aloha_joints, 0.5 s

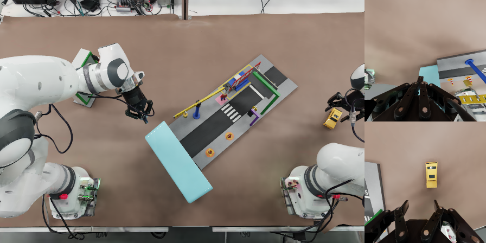R joints -29 -12 -2 -159 7 135 4, 282 -669 117, -16 19 -97, -63 -77 -5, 72. L joints -95 11 58 -138 -48 117 -29, 255 191 135, -50 -26 -82, 43 -90 2, 0. Camera -80 21 1045, 34 1 -94, 0 -100 -1
[-1.665, 0.195, 1.018, -2.408, -0.830, 2.034, -0.513, 0.00, -0.500, -0.203, -0.028, -2.778, 0.126, 2.361, 0.071, 0.86]

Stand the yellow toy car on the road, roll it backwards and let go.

[-1.665, 0.195, 1.018, -2.408, -0.830, 2.034, -0.513, 0.00, -0.526, -0.074, -0.044, -2.697, 0.092, 2.369, 0.128, 0.85]
